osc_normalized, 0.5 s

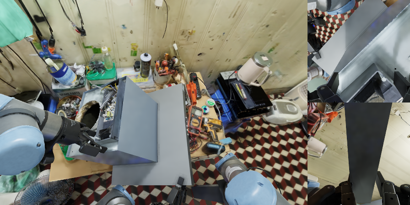R 117 -31 249, 83 -50 24, 12 59 80, 38. L 290 277 398, -11 -56 -82, 80 45 -41, 87. Camera 122 165 979, 46 -16 -87, -17 -98 9

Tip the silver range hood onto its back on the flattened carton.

[0.029, 0.003, 0.046, 0.005, 0.020, 0.009, 0.99, 0.030, -0.012, 0.004, 0.002, 0.034, -0.006, -0.99]
